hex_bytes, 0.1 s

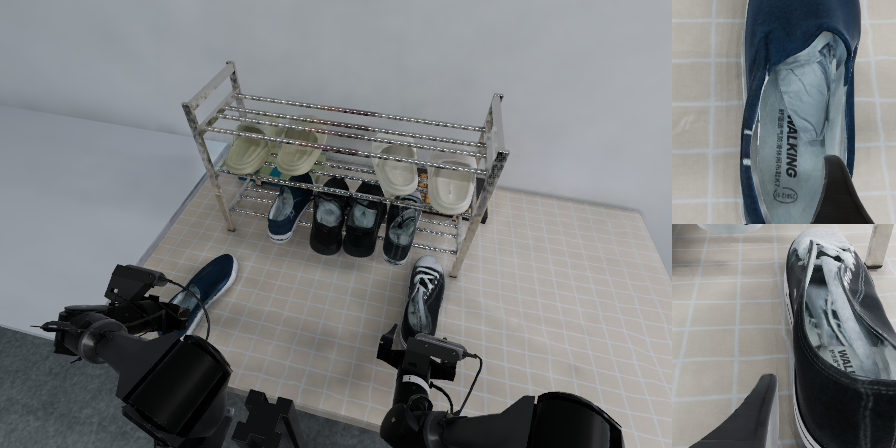R 171 698 317, 30 40 87, 95 -3 -31, 94. L -337 671 363, 20 81 55, 96 -4 -29, 39. Camera 789, 0 74 67, 100 0 0

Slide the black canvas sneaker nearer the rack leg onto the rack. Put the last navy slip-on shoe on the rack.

7D18048B17F28078010BD7DB81489E7E97FA80C9A9
